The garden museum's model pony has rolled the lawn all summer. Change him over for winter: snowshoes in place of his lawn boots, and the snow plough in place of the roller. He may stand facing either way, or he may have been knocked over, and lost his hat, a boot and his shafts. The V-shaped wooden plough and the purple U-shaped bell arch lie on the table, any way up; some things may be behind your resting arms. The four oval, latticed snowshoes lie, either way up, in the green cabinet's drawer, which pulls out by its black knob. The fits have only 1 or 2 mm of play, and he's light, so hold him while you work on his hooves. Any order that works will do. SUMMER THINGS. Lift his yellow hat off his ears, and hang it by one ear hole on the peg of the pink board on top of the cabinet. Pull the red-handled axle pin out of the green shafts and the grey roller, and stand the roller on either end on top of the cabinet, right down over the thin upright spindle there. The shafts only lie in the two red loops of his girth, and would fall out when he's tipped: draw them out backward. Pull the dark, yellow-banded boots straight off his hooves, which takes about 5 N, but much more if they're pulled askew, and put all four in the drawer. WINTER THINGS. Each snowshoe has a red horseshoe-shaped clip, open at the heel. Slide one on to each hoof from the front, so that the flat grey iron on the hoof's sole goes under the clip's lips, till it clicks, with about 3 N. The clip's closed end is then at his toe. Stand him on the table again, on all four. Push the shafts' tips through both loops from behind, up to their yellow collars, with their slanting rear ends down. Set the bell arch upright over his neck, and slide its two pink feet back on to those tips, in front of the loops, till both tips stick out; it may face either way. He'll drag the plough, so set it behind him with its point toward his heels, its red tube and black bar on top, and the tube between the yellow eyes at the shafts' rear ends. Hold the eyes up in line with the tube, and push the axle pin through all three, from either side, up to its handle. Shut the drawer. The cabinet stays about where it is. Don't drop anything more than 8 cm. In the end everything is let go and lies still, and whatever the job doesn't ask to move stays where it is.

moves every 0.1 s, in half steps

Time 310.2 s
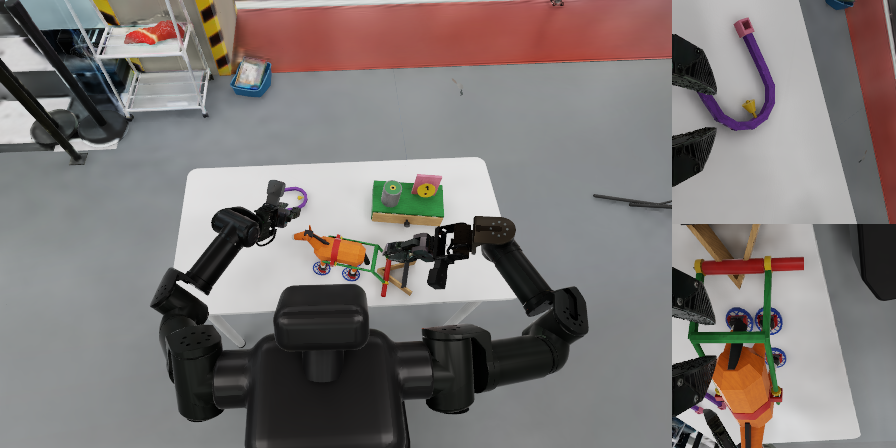C562 R539783375431571514431429515030e618717300 L463806433525571566594498465032e407740320

L525520516
L519514513
L513508509
L509508509
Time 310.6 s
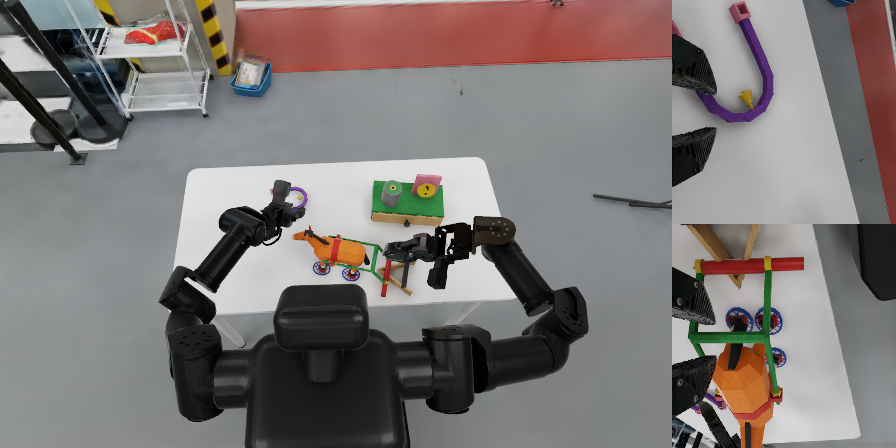C562 R539783375431571514431429515030e618717300 L466809435525571566594498465032e411741322

L509508509
L513508509
L513508509
L513508509
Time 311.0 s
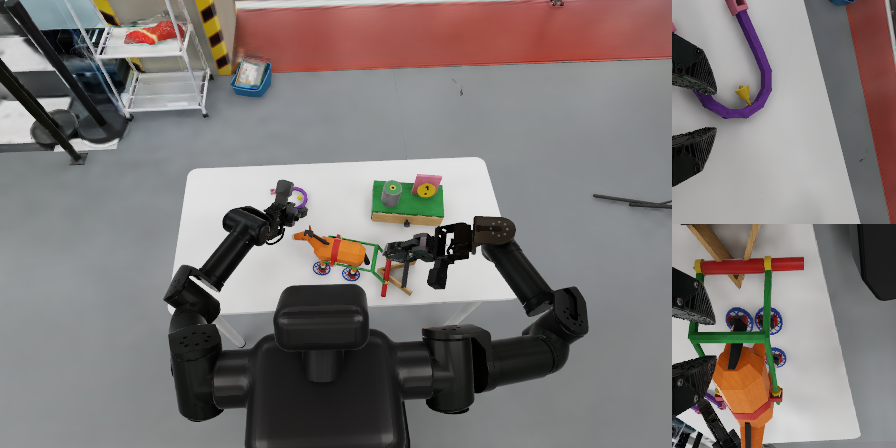C562 R539783375431571514431429515030e618717300 L468811436525571566594498465032e414741323

L508504506
L504500504
hold
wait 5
L505510510
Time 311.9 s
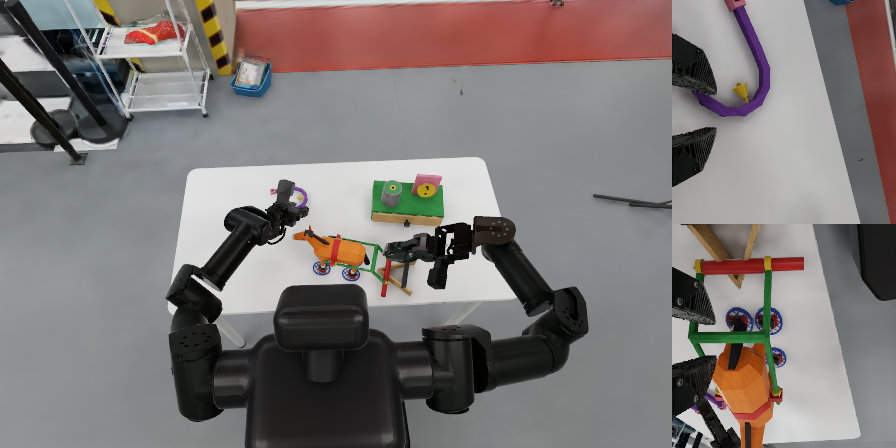C562 R539783375431571514431429515030e618717300 L469811437526571566594499465032e416741324

L509520521
L510528525
L508530527
L505522518
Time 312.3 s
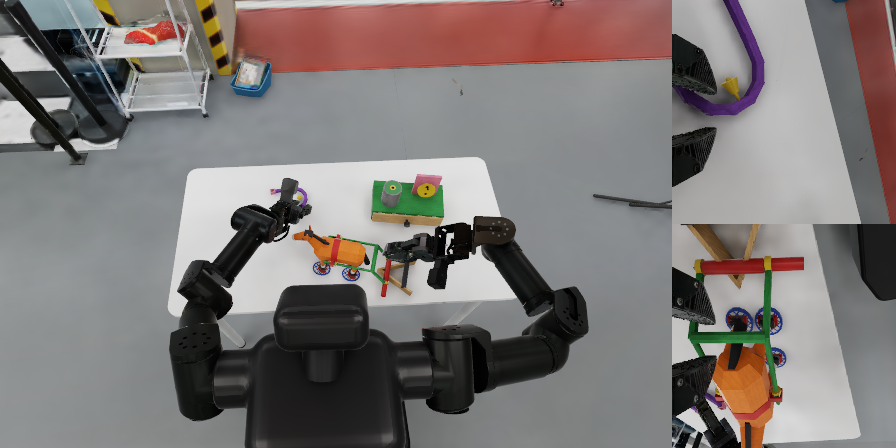C562 R539783375431571514431429515030e618717300 L471816442526571566594498465032e422740327

L501514510
L498506506
hold
L500500500500500498468
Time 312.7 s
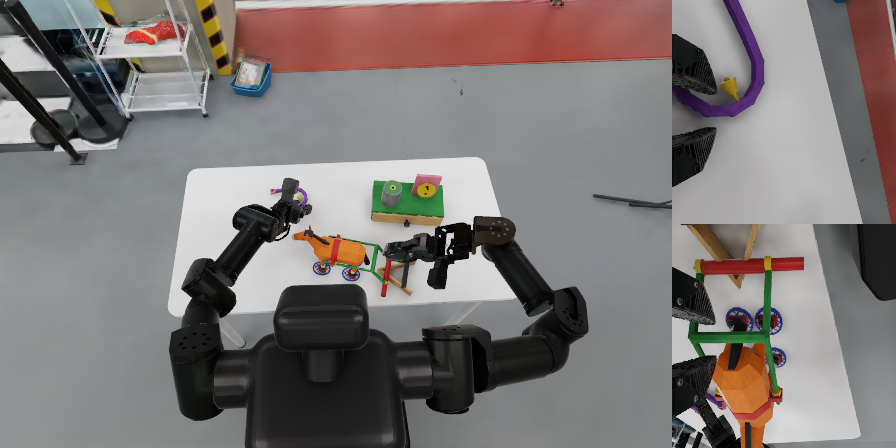C562 R539783375431571514431429515030e618717300 L471817443526571566594498465028e424739329

L500500500500500498468
L498500500500500500476
L498502498500500500486
L498502498500500500486
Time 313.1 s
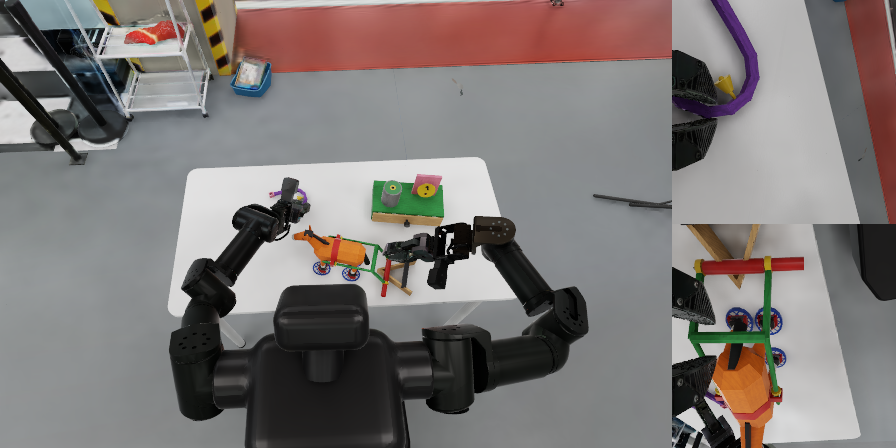C562 R539783375431571514431429515030e618717300 L471817443526570566594498465014e423739328

L498504498500500500487
L498488494
L497472490
L497444490
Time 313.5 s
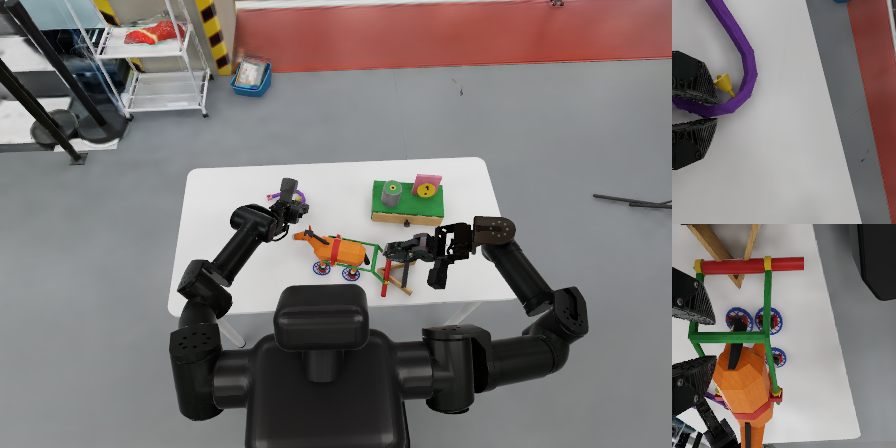C562 R539783375431571514431429515030e618717300 L470814441525571565594498465014e420739327

L499422490
L501428492
L500446496
L502474496
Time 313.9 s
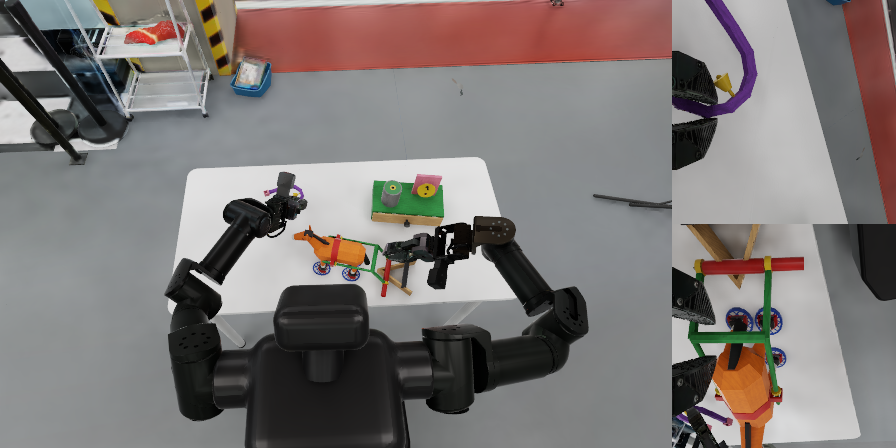C562 R539783375431571514431429515030e618717300 L469803439526571566594498465014e415738326

L502486502
L502494502
L502496502
L502494502
L502494502
L502496502
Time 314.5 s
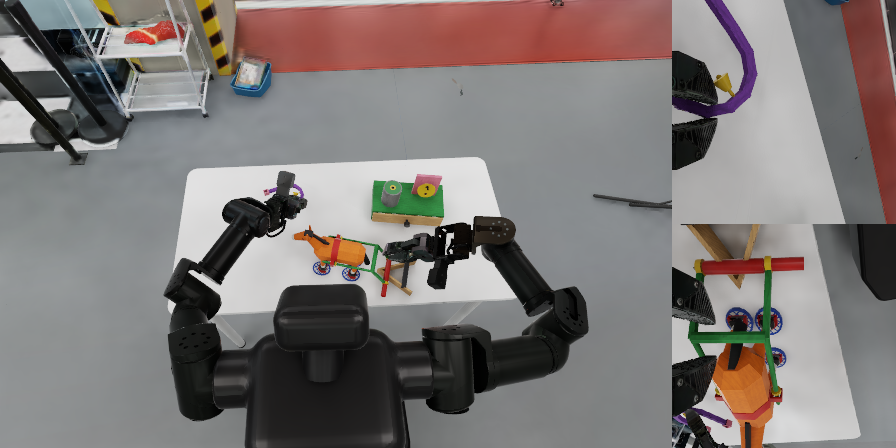C562 R539783375431571514431429515030e618717300 L470803439526570566594498465014e414738326

hold
hold
L505480490501502490490
L507460476501504482490
L506440464502504474490
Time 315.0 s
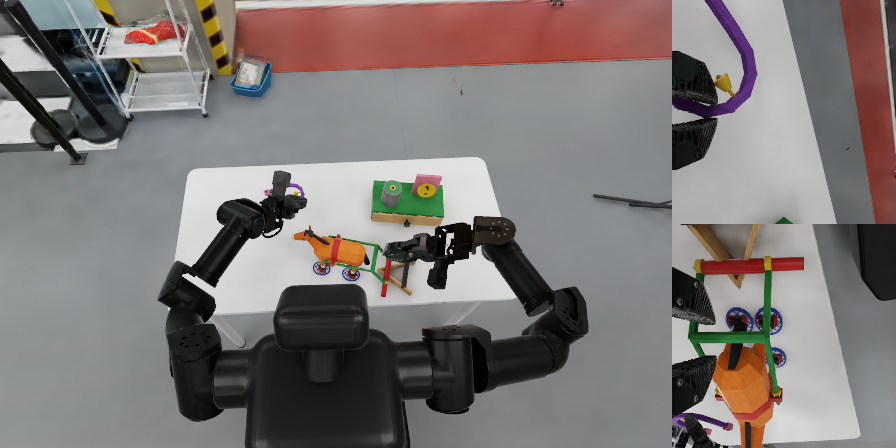C562 R539783375431571514431429515030e618717300 L471797436533567566593490464014e410739323

L511428453502506466490
L511420449504508462490
L509416446504508462490
L512416445504508462490
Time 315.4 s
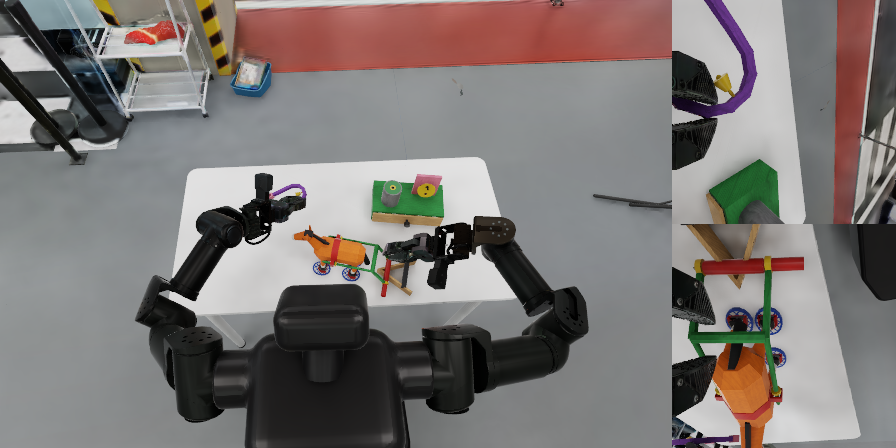C562 R539783375431571514431429515030e618717300 L474780426554554565584466458014e399740312

L512414445504508462490
L510416444502508462490
L510416444502508462490
L509416446502508462490e481514447
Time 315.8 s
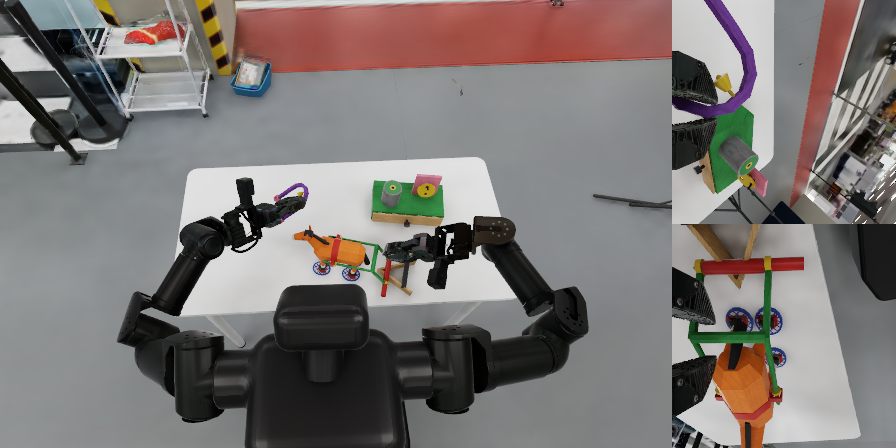C562 R539783375431571514431429515030e618717300 L477763415570536562569446453013e391741302

L512418445503508460490e489516447
L512416445503508460490
L510418444502508462490
L509416446504508462490
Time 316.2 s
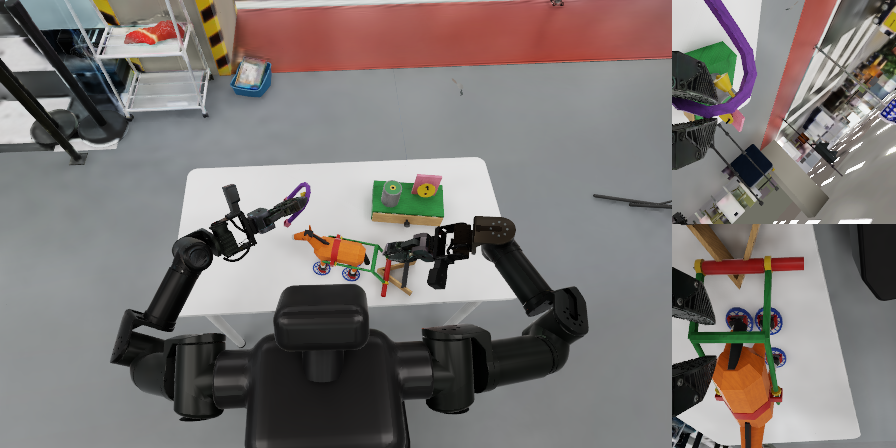C562 R539783375431571514431429515030e618717300 L479745403581513557548430447013e389743292

L509418446502506462490
L510418444503508460490
L512416443503508460490
L511436447502508462490
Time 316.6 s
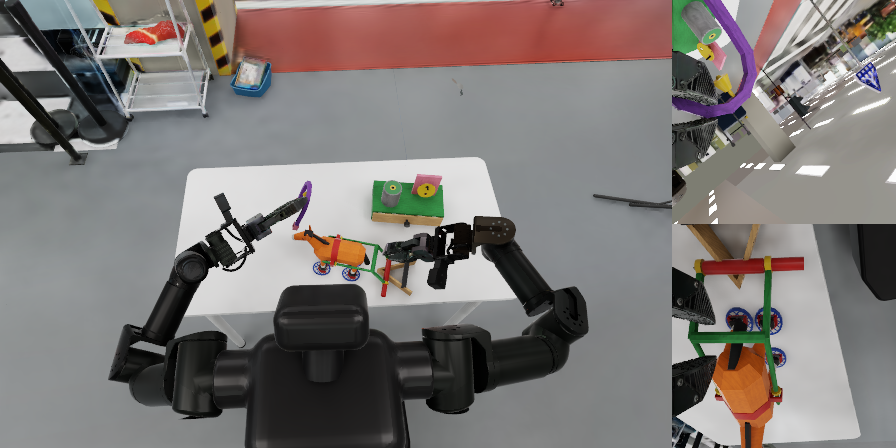C562 R539783375431571514431429515030e618717300 L481729394584491553527421445013e389746285

L511452447502508462490
L509496450500508462490
L511528453500508462490
L510564469498506470490e549536459
